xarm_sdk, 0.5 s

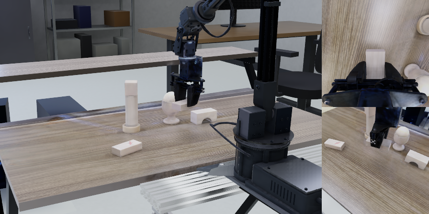R 267 -8 87, 0 0 -100, 97 24 0, 29. Camera -542 491 345, 85 -45 -28, -47 -88 0
arm.set_servo_cartesian([266.7, -8.1, 87.4, 179.9, 0.2, 103.8])
arm.set_gripper_position(470)

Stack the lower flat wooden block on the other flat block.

arm.set_servo_cartesian([244.9, 70.2, 82.9, 179.5, 0.1, 105.3])
arm.set_gripper_position(295)
